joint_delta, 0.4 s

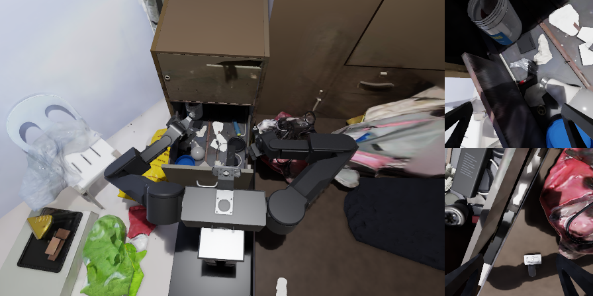R joints -82 43 95 -132 -86 -64 79, 326 -158 219, 6 2 -100, 43 -90 1, 81. L joints 38 -46 -44 115 36 12 -81, 452 233 205, 58 -1 -82, -49 -80 -34, 99. Camera -197 -2 1278, 46 2 -89, 7 -100 1

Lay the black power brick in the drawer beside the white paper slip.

R499310485616503425449492 L500500500500500500500499
